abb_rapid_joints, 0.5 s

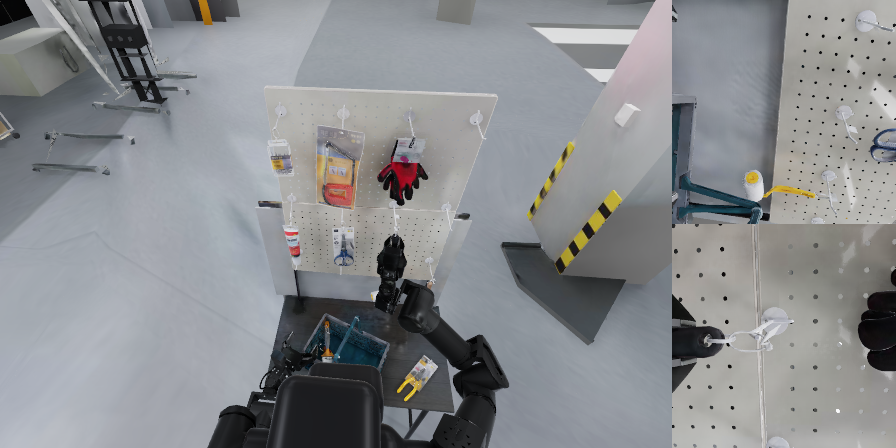R joints -53 -33 40 -119 -71 37 -76, 596 -150 615, 98 -18 0, -18 -98 1, 22. L joints 17 8 -6 -91 13 -18 -23, 450 145 202, 89 -45 3, -45 -89 12, 107. Camera -113 -1 1406, 70 4 -71, 6 -100 0
T_ROB_R: MoveAbsJ [-53.2,-33.1,39.6,-119.0,-70.8,37.1,-75.9], vmax, fine, tool0;
T_ROB_R: g_MoveTo 21.5;
T_ROB_L: MoveAbsJ [17.4,7.6,-5.7,-91.3,12.7,-17.5,-22.9], vmax, fine, tool0;
T_ROB_L: g_MoveTo 106.6;

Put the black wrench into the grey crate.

T_ROB_R: MoveAbsJ [-52.2,-33.1,38.2,-121.0,-71.4,38.5,-77.2], vmax, fine, tool0;
T_ROB_R: g_MoveTo 0.0;
